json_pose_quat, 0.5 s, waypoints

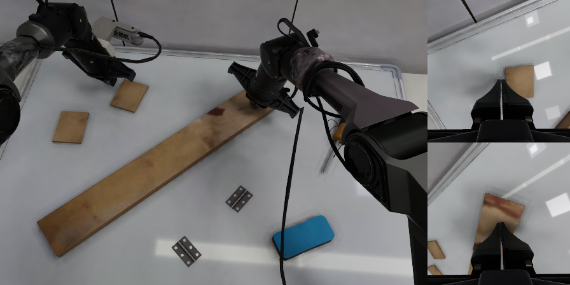R 491 -88 42, 26 10 -96, -50 -83 -23, 0. L 532 244 44, 22 -8 -97, -34 -94 1, 0. Camera 10 -23 704, 49 3 -87, 6 -100 0
{"right": {"position": [0.491, -0.088, 0.042], "rotation": [0.087, -0.951, 0.275, -0.113], "gripper": 0.000}, "left": {"position": [0.532, 0.244, 0.044], "rotation": [0.023, 0.978, -0.170, 0.114], "gripper": 0.000}}

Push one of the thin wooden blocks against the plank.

{"right": {"position": [0.492, -0.079, 0.028], "rotation": [0.097, -0.949, 0.277, -0.110]}}
